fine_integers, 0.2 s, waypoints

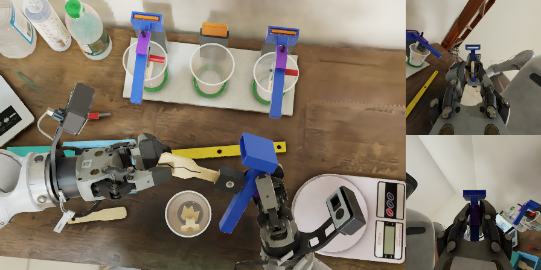R 300 -74 299, 64 37 67, 69 12 -72, 19. L 293 61 317, 27 -96 9, -70 -13 71, 25. Camera 227 -1 1007, 16 2 -99, 14 -99 0
29957,-7376,29891,-8215,3438,-12088,1935,29253,6119,31654,14870,-3860,8471,2537

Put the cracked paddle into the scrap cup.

29959,-7374,29894,-8217,3422,-12078,0,29074,5563,31469,14866,-3848,8436,2760
